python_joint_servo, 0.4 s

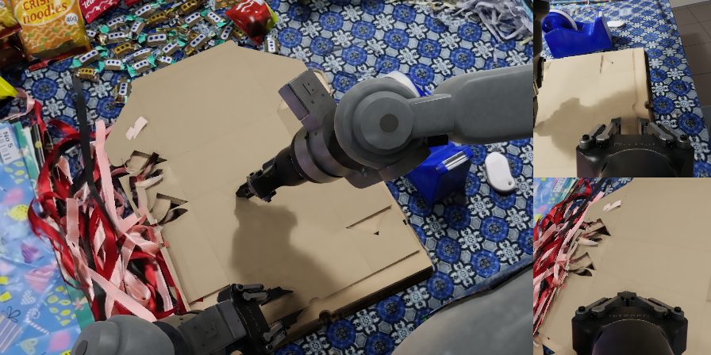R joints -25 55 -47 108 107 -25 52, 417 32 34, 35 40 -84, 29 -91 -31, 0. L joints 86 -42 -9 -120 8 13 51, 247 47 35, 10 -71 -69, -98 4 -18, 25. Camera 35 204 959, 38 -21 -90, -49 -87 0
right.servo_j([-0.437, 0.961, -0.827, 1.884, 1.866, -0.445, 0.908])
right.gripper.move(0.000)
left.servo_j([1.493, -0.734, -0.152, -2.094, 0.139, 0.230, 0.897])
left.gripper.move(0.025)

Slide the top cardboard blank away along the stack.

right.servo_j([-0.394, 0.952, -0.879, 1.882, 1.891, -0.418, 0.901])
left.servo_j([1.518, -0.716, -0.172, -2.135, 0.169, 0.220, 0.859])
left.gripper.move(0.024)
